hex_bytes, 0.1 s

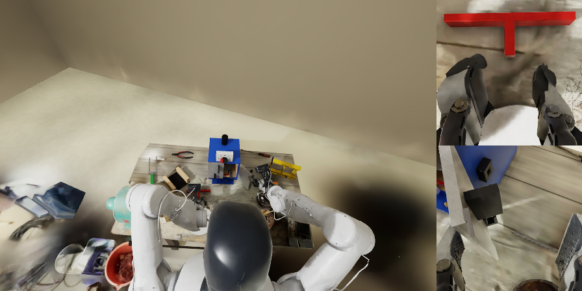R 241 943 585, -32 43 84, 93 0 36, 90. L -95 1055 488, -5 69 72, 100 0 6, 39. Camera 1106, 2 76 65, 100 -2 0

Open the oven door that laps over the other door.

8037FB7FB8008008003FC800800800800800800A9F
